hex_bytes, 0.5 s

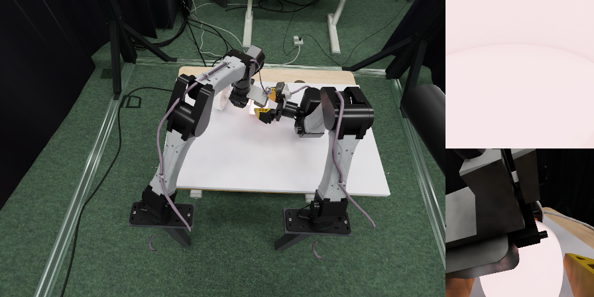R 146 740 601, -92 5 38, 38 3 92, 82. L 76 761 626, 8 97 23, -34 24 -91, 22. Camera 824, 0 88 48, 100 0 0

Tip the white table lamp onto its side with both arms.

81E7F073B80181F7EC002809814860815745842FE6
